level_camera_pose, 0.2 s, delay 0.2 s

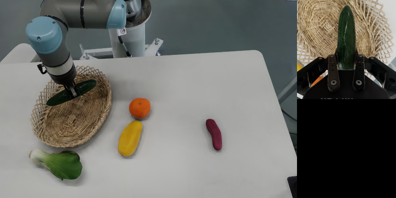R -239 779 416, 0 100 0, -50 0 86, 38. Camera 869, 1 89 45, 100 -2 0
R440695354500600500450500586038

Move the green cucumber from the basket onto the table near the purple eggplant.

R470686360500600500424500565000
